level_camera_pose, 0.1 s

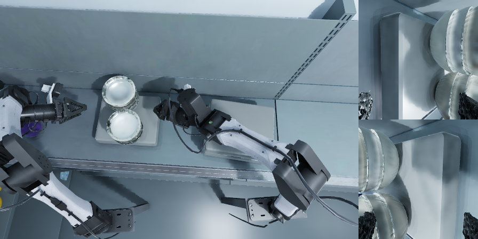R -59 773 277, -70 64 33, 66 75 -5, 81. L -366 775 289, 76 59 29, 62 -78 -3, 80. Camera 898, -1 95 31, 100 1 0
R485693319430564533566575495081 L408694322576559529562422497080

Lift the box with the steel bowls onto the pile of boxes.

R484693319429563532565576496081 L410693322578556528559419497079
